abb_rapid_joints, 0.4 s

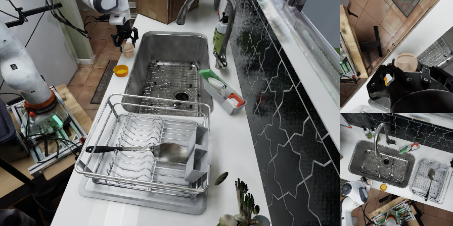R joints -8 -6 8 -134 0 128 95, 495 0 291, 0 -2 -100, 100 -8 0, 73. Camera 28 -891 895, 43 49 -76, 76 -66 0
MoveAbsJ [-7.6,-5.7,7.6,-133.6,0.3,128.0,94.6], vmax, fine, tool0;
g_MoveTo 73.3;

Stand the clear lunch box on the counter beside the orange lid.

MoveAbsJ [-7.2,-5.3,7.6,-133.4,1.3,128.4,94.5], vmax, fine, tool0;
g_MoveTo 32.6;
